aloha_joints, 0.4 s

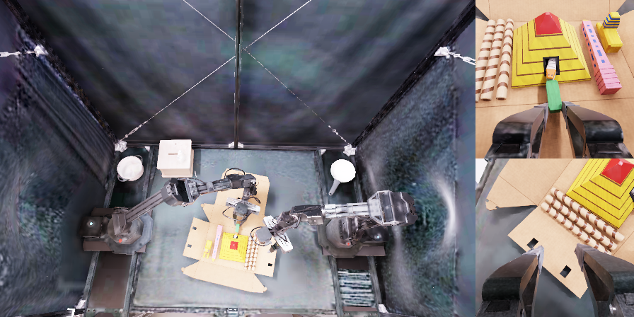R joints -3 -13 41 40 41 -54, -75 -129 124, -41 41 -82, 86 48 -19, 31. L joints 20 55 -35 -38 101 127, 34 -14 29, -71 23 -66, 28 96 4, 14. Camera -224 7 1250, 43 -1 -90, 1 -100 2
[0.352, 0.953, -0.606, -0.664, 1.764, 2.213, 0.21, -0.055, -0.218, 0.724, 0.690, 0.724, -0.944, 0.46]

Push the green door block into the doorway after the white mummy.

[0.325, 0.899, -0.533, -0.673, 1.730, 2.220, 0.00, -0.055, -0.218, 0.724, 0.690, 0.724, -0.944, 0.47]
